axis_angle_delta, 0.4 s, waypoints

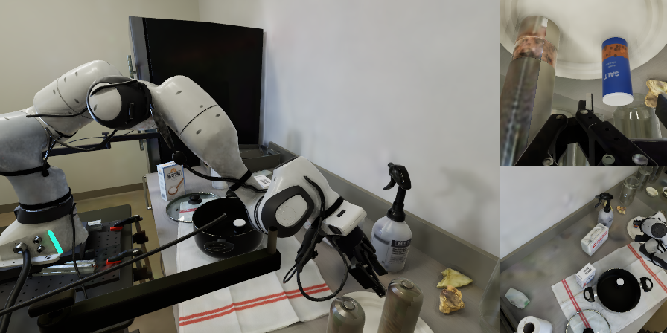R 703 -525 119, 45 -52 -73, 75 66 -2, 62. Camera 258 -797 564, 38 85 -36, 91 -41 0

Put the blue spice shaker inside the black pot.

position: 3.4 -3.6 -4.3; rotation: -0.40 -0.79 0.47 1.8; gripper: 6.2
